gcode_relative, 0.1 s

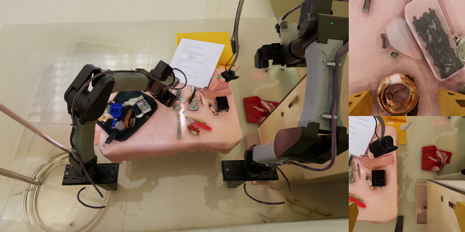R 276 -354 319, 46 0 -89, 1 -100 1, 93. L 345 13 15, 26 -27 -93, -67 -75 3, 60. Camera -187 -27 835, 47 1 -88, -2 -100 -2

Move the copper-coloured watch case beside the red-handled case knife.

T2 G91 G1 X0.0 Y0.0 Z0.0 A0.0 B0.0 C0.0 S59.5
